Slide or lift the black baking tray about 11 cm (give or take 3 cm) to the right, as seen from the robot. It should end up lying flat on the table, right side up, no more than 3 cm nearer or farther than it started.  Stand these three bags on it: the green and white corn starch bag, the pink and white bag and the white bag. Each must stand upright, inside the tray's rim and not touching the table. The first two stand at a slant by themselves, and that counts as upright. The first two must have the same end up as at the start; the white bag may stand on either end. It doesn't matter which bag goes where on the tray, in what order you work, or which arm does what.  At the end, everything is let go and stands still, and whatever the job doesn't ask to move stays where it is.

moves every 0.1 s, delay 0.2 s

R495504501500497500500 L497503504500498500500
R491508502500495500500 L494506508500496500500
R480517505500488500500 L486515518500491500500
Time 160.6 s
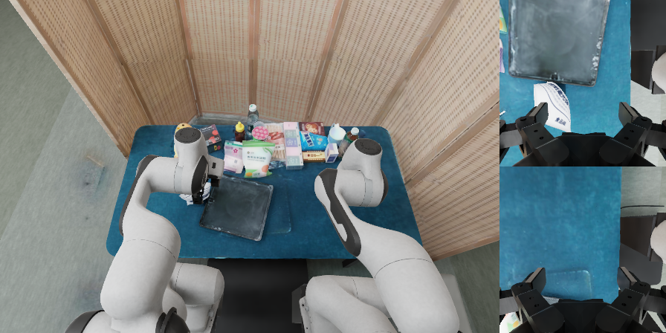C560 R577733345500600496496496400085e571644230 L456732353498600497489496401085e446645238

R471526507500483500500 L479523526500486500500
R474525505500485501500 L481522524499488500500
R472529505499484501500 L479527526499486500500
R471531505499482502500 L478528529499484500500
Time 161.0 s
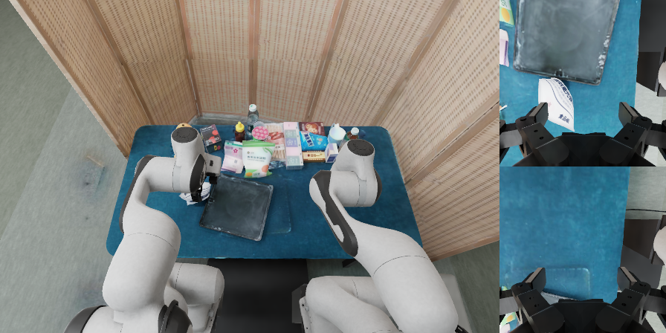C560 R572735346501600497506497400085e572644231 L453734357499600498496498400085e447643242

R471529505500483502500 L479526529499483501500
R467533506500481502500 L478528529499482501500
R464535507500479502500 L479530529499480501500
R469531505499481501500 L482526524499483500500
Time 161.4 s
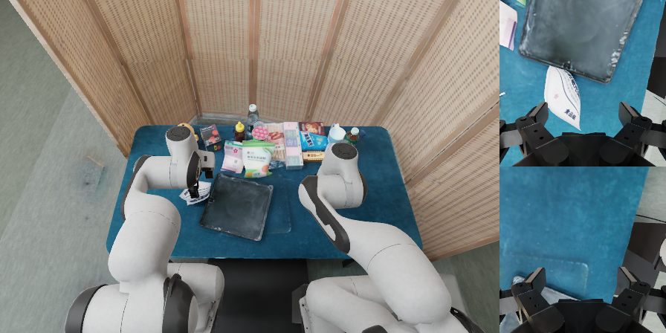C560 R564742348502600497522497402085e574642236 L447742364500600499510499401085e448640251

R467533505499481501500 L484526521498483500500
R466534506499480501500 L486525519499482500500
R470530506499482502500 L489521516499484500500
R468532506499482502500 L492518513499486500500
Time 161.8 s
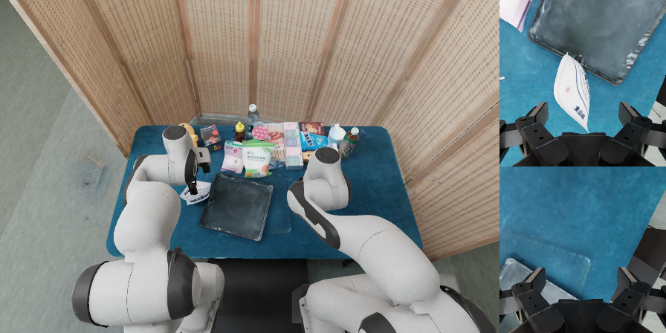C560 R556749350502600498538497407085e575640242 L443748370500600499524499403085e449638261

R466534506499481502500 L494516511499487500500
R468532506499482502500 L496513509500489500500
R466535506499481501500 L497512507500490500500
R465537508498481501500 L498510506500492500500
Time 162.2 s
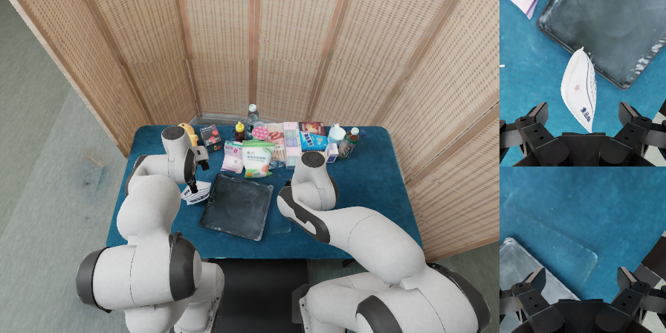C560 R546757353502600499556498417085e574638252 L440753373500600499538499408085e448637268

R465536509498482501500 L498509505500493499500
R465538510498480501500 L499507504500495499500
R465540511499479501500 L499506503499496499500
R471536510499481501500 L500505502499497500500
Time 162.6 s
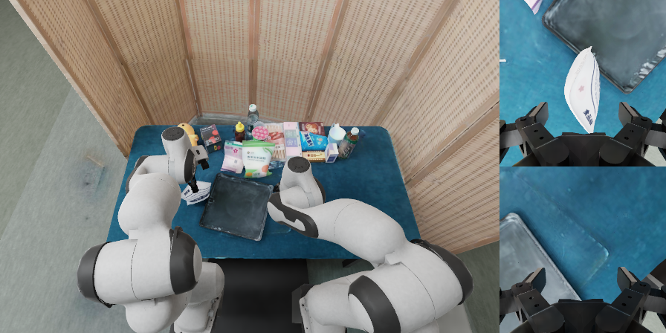C560 R537766354502600500569499428085e571637262 L439755374500600499544499410085e448637270

R473539509499480501500 L500504503500497500500
R474542510499477500500 L500503503
R480535508499481500500 L500503503
R481537508499480499500 L500504502
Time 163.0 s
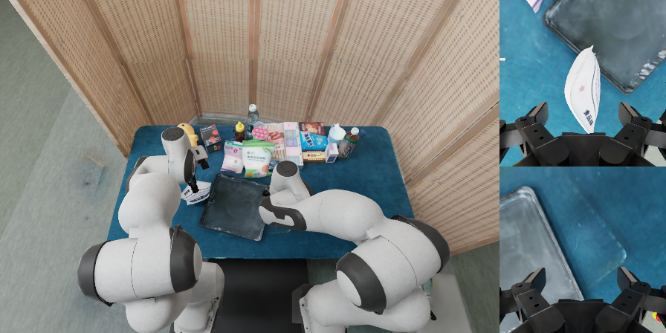C560 R529774355500600500580500440085e567637273 L439756374500600499544499410085e448637271

R483537507499480500500 L501504502
R486531507500483500500 L501504502
R489530505500484500500 L501504502
R491528505500485500500 L501504502
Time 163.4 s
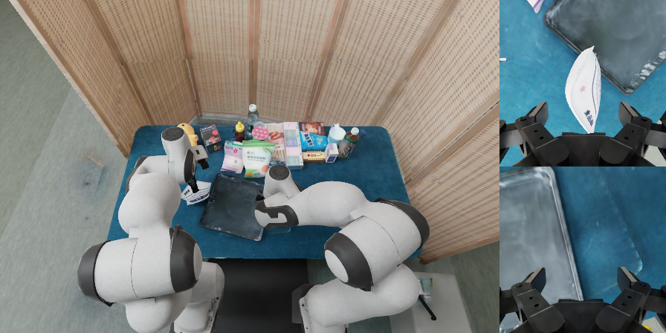C560 R523784357500600500591500458085e563640285 L439756375500600499545499411085e448637271

R493522504500488500500 L501504502
R494520503499491500500 L501503501
R495519503500493499500 L500503501
R496518503500494499500
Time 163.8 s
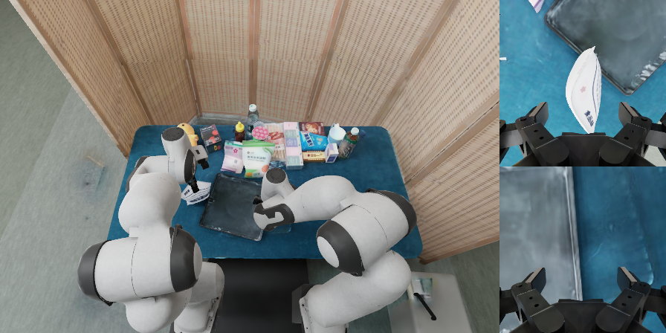C560 R521790358500600500595500468085e560642291 L439756375500600499545499411085e448637271

R497515502500495500500
R498515502500497500500
R499515502
R499515502
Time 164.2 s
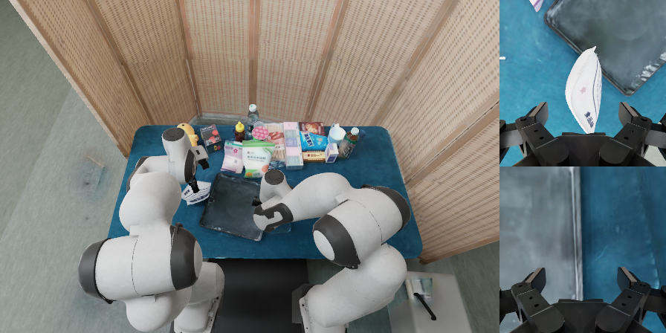C560 R520794358500600500596500473085e559644295 L439757375500600499546499411085e448637272

R500516502
R500513503
R500510503
R500508503
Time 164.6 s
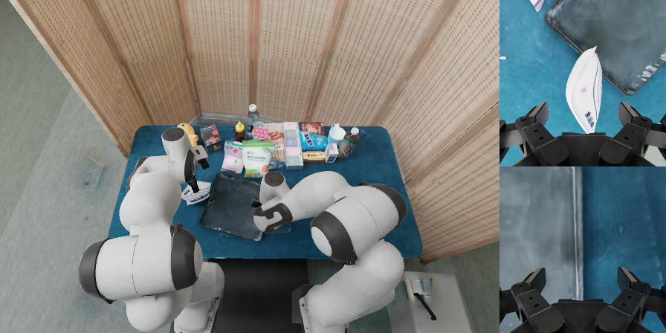C560 R520796358499600500597501474085e559645297 L439757375500600499546499411085e448637272

R500506502
R500506502
R500506502
R500506502
R500506502
R500506502
R500506501
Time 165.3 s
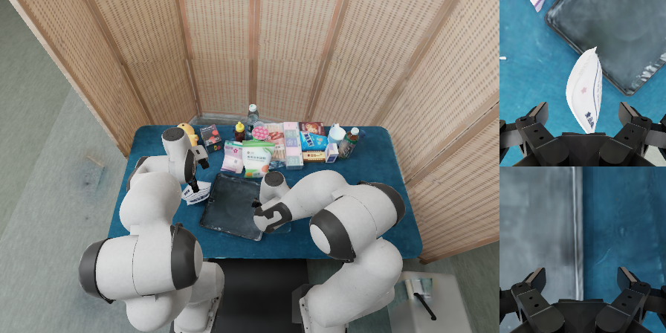C560 R520797358499600500597501474085e558646298 L439757375500600499547499411085e448637272

R499504500
R499502500
hold
hold
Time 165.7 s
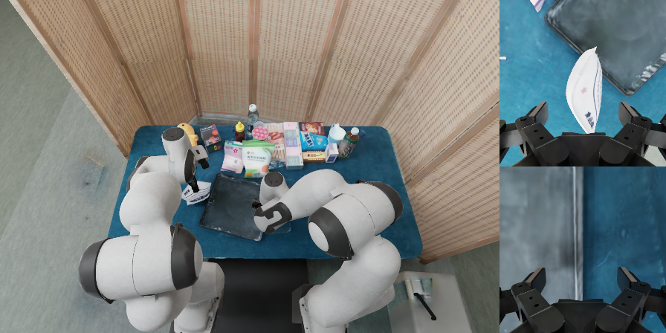C560 R520799358500600500597500475085e558646299 L439757375500600499547499411085e448637272

hold
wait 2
R500500500500500500460
R500500500500500500460
R500500500500500500460
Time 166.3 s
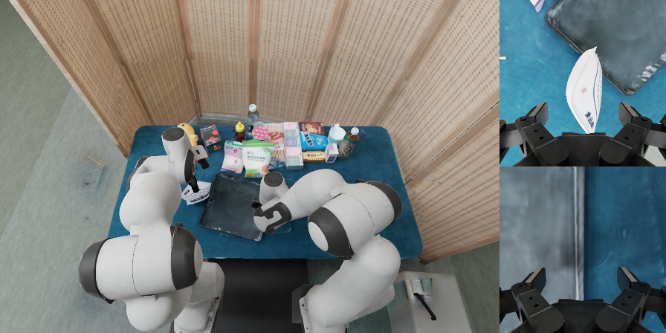C560 R520799358500600500597500475083e558646300 L439757375500600499547499411085e448637272

R500500500500500500460
R500500500500500500460
R500500500500500500460
R500500500500500500460
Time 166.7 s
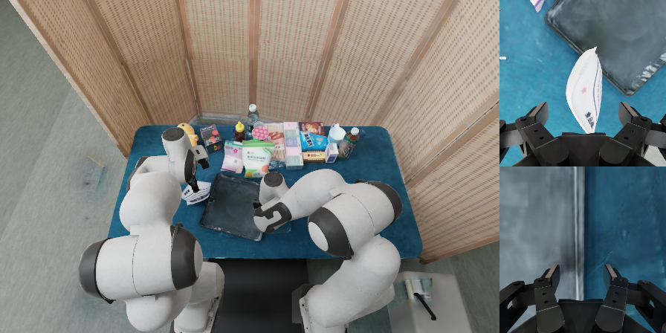C560 R520799358500600500597500475048e558646300 L439757375500600499547499411085e448637272

R500500500500500500466
R500500500500500500476
R501500499500500500485
R501500499499501500488
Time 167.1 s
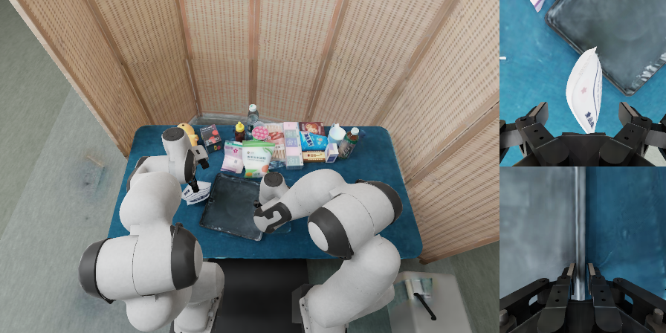C560 R520798359500600501597500475013e558646300 L439757375500600499547499411085e448637272

R502500499499501500488
R502500499499501500488
R502500499
R502500499
R502500499
R502500499
R506495499499500500490 L500506500
R510489499499499500490 L500513500
R519486499499497499490 L500525500500499500500
R527483498499495499490 L500537500
R537485497499494500490 L500543499
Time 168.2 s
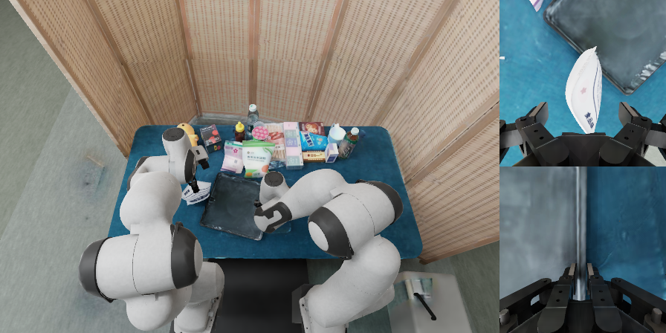C560 R521798359500600501597500475011e558646299 L439758375500600499547499411085e448637273

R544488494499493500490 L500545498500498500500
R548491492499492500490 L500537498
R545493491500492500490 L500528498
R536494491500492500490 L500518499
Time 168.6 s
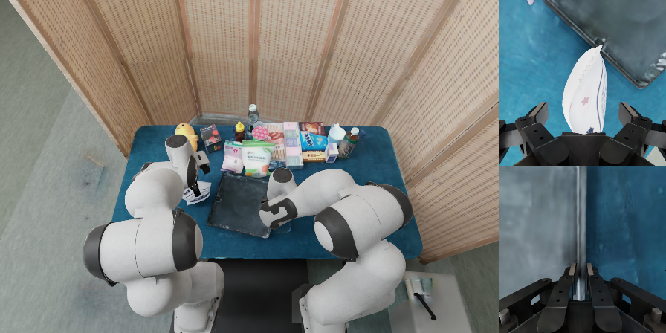C560 R530796361500600500598500478011e561645297 L439769375500600498547498412085e448637281

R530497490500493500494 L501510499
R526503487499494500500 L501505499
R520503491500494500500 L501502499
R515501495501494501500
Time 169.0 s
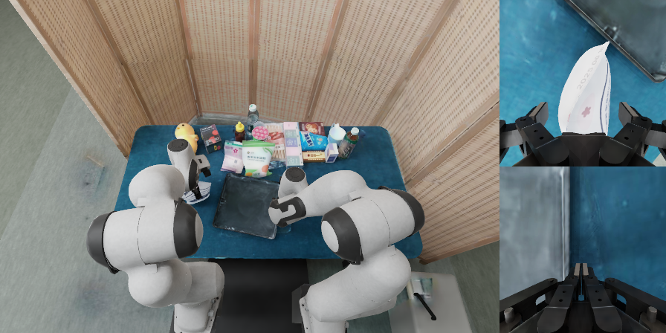C560 R539795361500600500598500482001e565643295 L439774375501600497547497412085e447638286

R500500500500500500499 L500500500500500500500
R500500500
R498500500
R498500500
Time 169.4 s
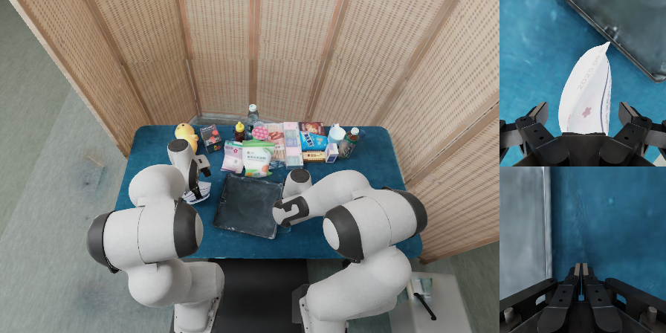C560 R544796360501600499599499484001e566643295 L439774375501600497547497412085e447638286

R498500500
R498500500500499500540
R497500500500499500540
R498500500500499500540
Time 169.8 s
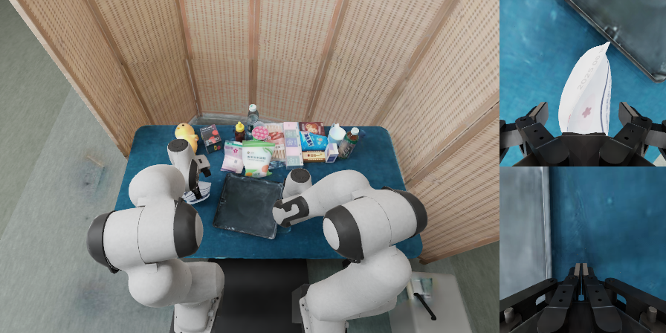C560 R545796360501600499599499483003e566643295 L439774375501600497547497412085e447638286

R498500500500499500540
R498500500500499500540
R499500500500499500540
R499500500500499500540
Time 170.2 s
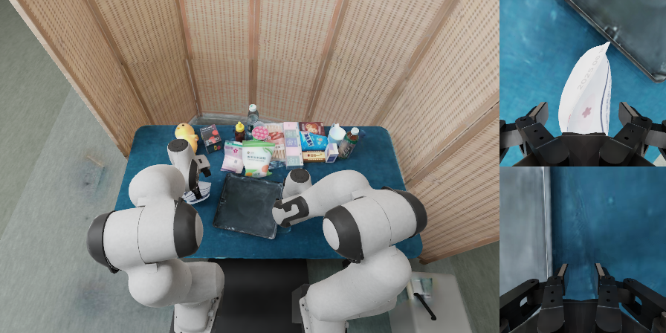C560 R544796360501600499599499483031e566643295 L439774375501600497547497412085e447638286

R499500500500499500536
R499500500500499500527
R499499500500499500518
R499499500500499500509
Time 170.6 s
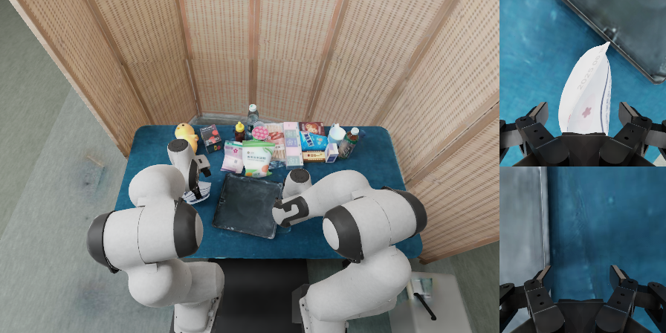C560 R544796360501600499599499483072e566643295 L439774375501600497547497412085e447638286

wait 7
R495499496
R489499492500501500500
R481500486
R478501482501503501500
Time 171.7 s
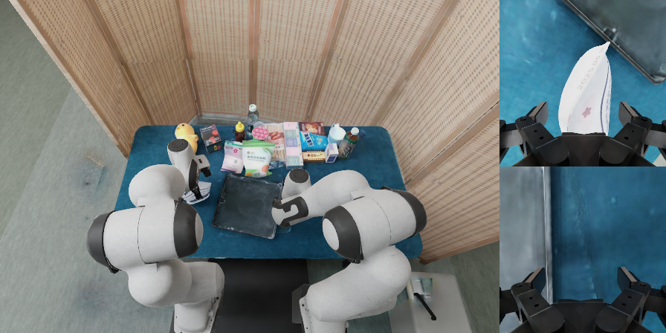C560 R543796360501600499599499484085e565643295 L439774375501600497547497412085e447638286

R480501482501503501500
R483503482501504501500
R486503484502504501500
R487503486502504501500
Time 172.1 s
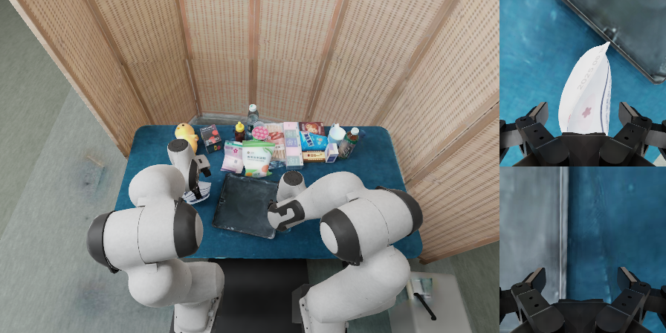C560 R538797357501600498599499485085e564643295 L439774375501600497547497412085e447638286

R489503487502504501500
R491503490502503501500
R492504491502503501500
R492504491502503501500
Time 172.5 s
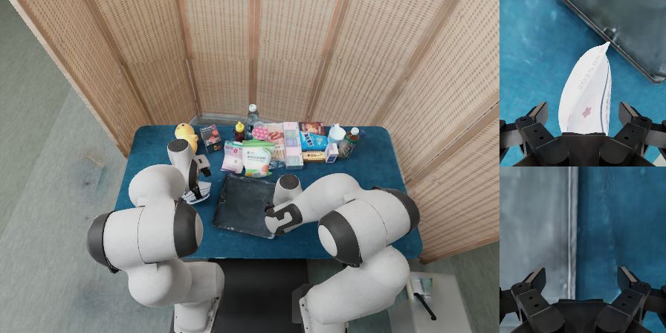C560 R534797354501600498598499483085e563643294 L439774375501600497547497412085e447638286

R492505491502503501500
R492506491
R494505492
R496505494
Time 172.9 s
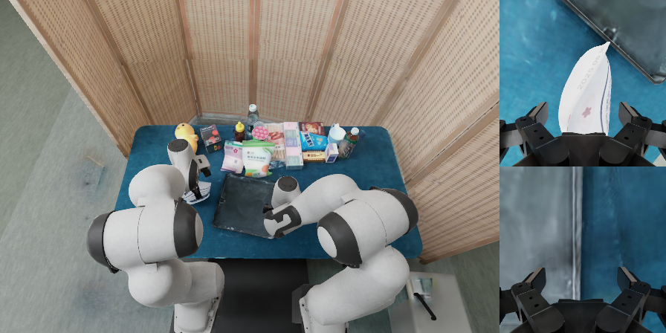C560 R533798352501600499598499481085e562643294 L439774375501600497547497412085e447638286

R497504495
R498503496
R498503496
R498503496
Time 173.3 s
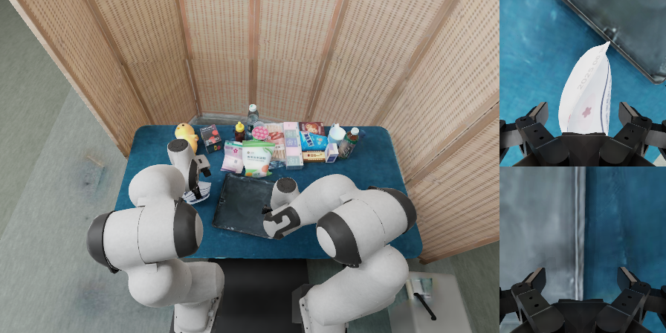C560 R532798351500600499598499481085e561643295 L439774375501600497547497412085e447638286

R498503496
R498503496
R498503496
R499502496
R499501497
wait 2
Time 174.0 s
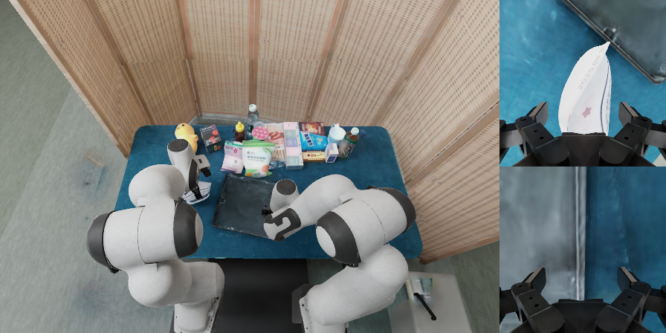C560 R531799351500600500598500480085e561644295 L439774375501600497547497412085e447638286

hold
hold
hold
hold
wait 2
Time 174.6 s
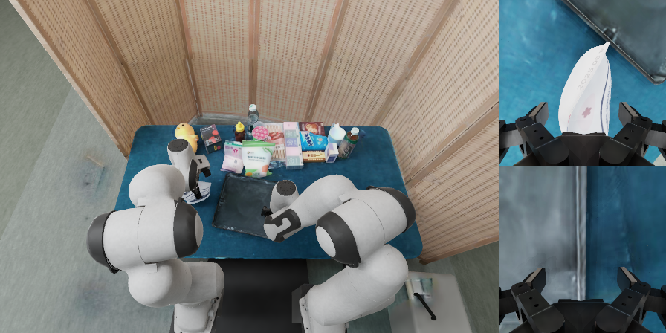C560 R531799350500600500598500480085e561644295 L439774375501600497547497412085e447638286

hold
hold
hold
R500500500500500500460
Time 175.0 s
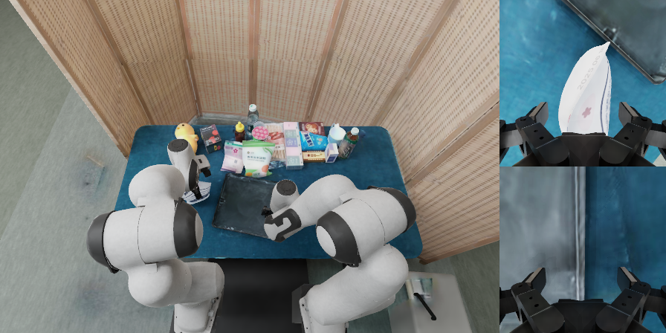C560 R531799351500600500598500480085e561644295 L439774375501600497547497412085e447638286

R501500500500500500460
R501500500500500500460
R501500500500500500460
R500500500500500500460
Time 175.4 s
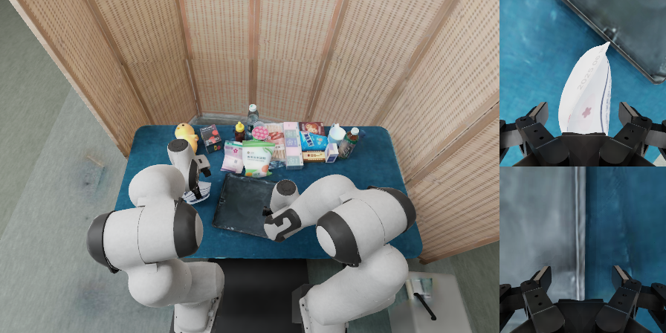C560 R531799351500600500598500480067e561644295 L439774375501600497547497412085e447638286

R500500500500500500460
R500500500500500500460
R500500500500500500466
R500500500500500500476
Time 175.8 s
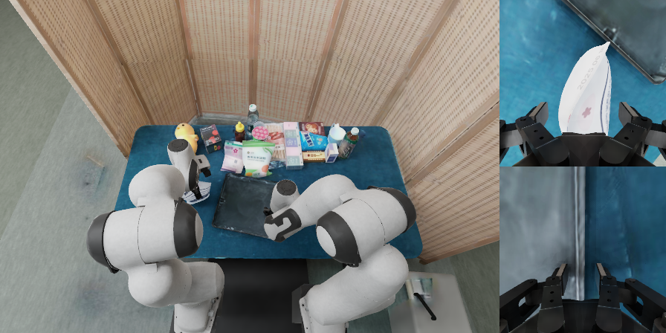C560 R531799351500600500598500480029e561644295 L439774375501600497547497412085e447638286

R500500499500500500485
R501500499499500500488
R501500499499500500488
R501500499499500500488
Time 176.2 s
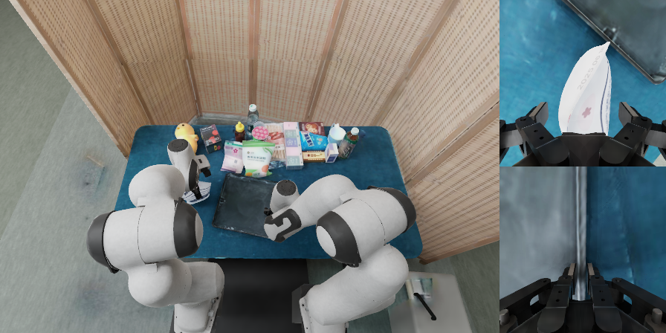C560 R531799351500600501598501480012e561644295 L439774375501600497547497412085e447638286

hold
hold
hold
hold
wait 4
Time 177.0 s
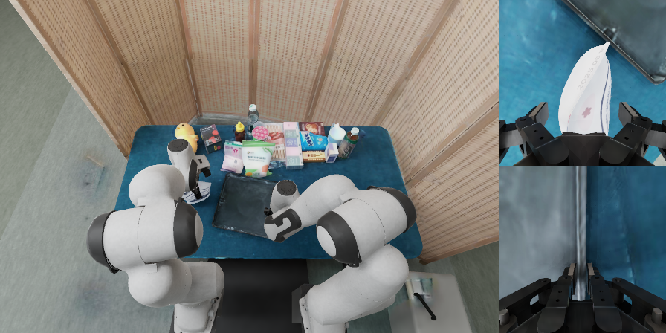C560 R531799351499600501598501480012e562644295 L439774375501600497547497412085e447638286

R504495499499498499490
R506489499
R513486499500496499490
R519485499500495499490
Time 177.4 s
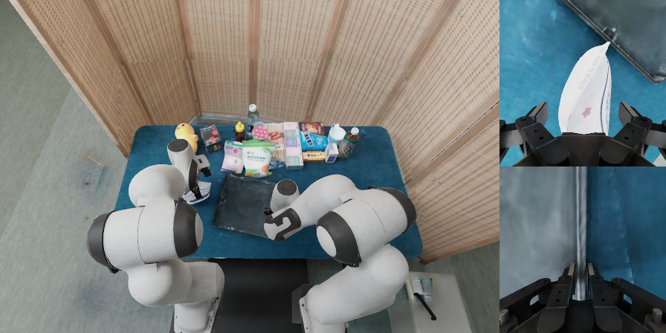C560 R531799351499600500598501480012e562643295 L439774375501600497547497412085e447638286

R526488498500494499490
R529492497500494500490
R524494497501495500490
R520497497501495500490
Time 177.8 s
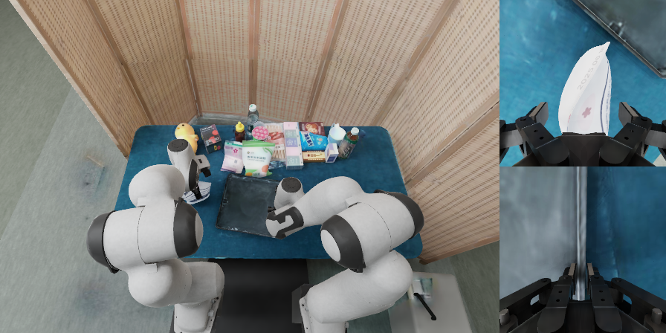C560 R535796351500600499599500483012e563642292 L439774375501600497547497412085e447638286

R516499497501495499490
R514500498501496500490
R514501498501496500490
R512501499501496500490
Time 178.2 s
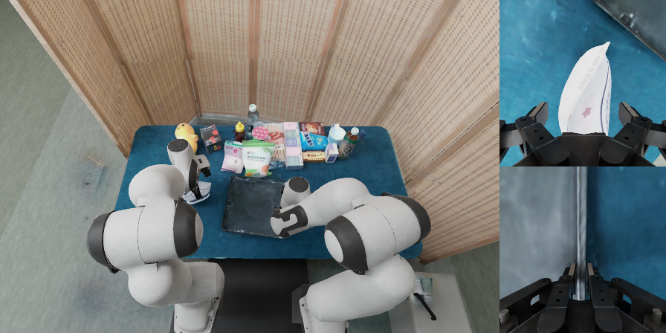C560 R542796351500600499599500487012e565641290 L439774375501600497547497412085e447638286

R511503499502496500490
R510505499502497500490
R509506499502497500490
R508506499502497500490
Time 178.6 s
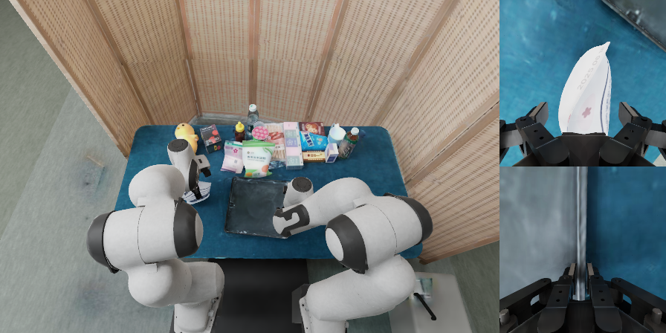C560 R544796351500600498599500489012e566641290 L439774375501600497547497412085e447638286

R506505500502497500490
R504505501502497500490
R503504502502497500490
R502504502502497500490
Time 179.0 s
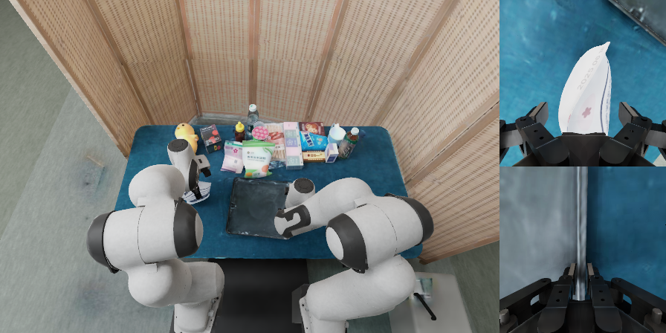C560 R546797350500600498599500490012e566641290 L439774375501600497547497412085e447638286

R502504502502497500490
R502504502502497500490
R502504502502497500490
R502504502502497500490
R502503502
R501502501
hold
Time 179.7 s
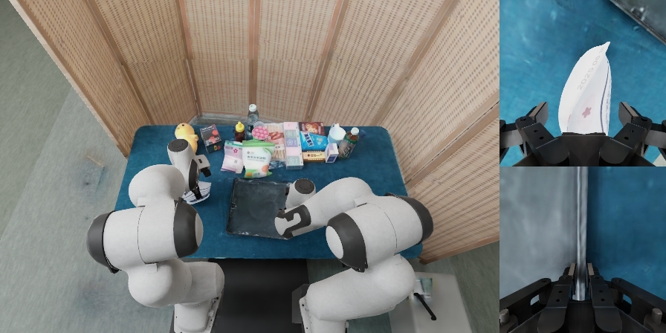C560 R547797350500600499600500491012e566641291 L439774375501600497547497412085e447638286

hold
hold
hold
hold
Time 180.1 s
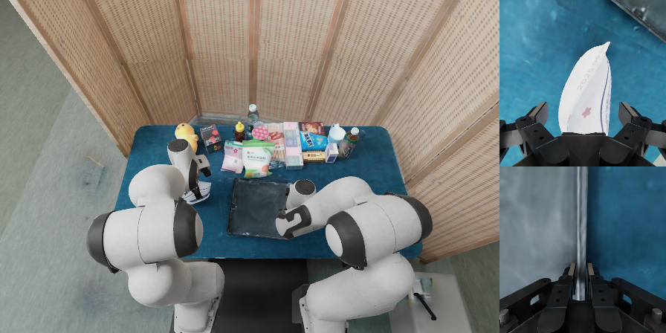C560 R547798350500600500600500492012e566642292 L439774375501600497547497412085e447638286

hold
hold
hold
R499500500500500500540 L500500500500500500460
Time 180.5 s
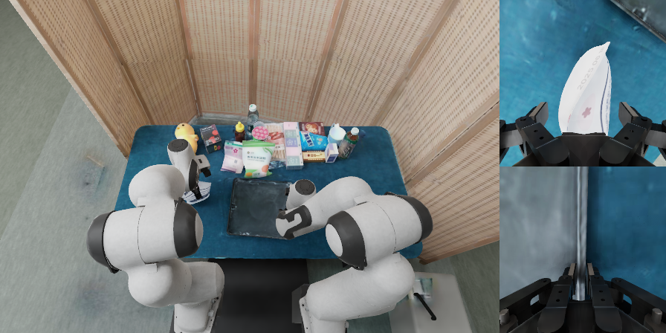C560 R547798350500600500600500493012e567642292 L439774375501600497547497412085e447638286

R499500500500501500540 L500500500500500500460
R499500500500501500540 L500500500500500500460
R499499501500501500539 L500500500500500500460
R499499503500502500530 L500500500500500500460
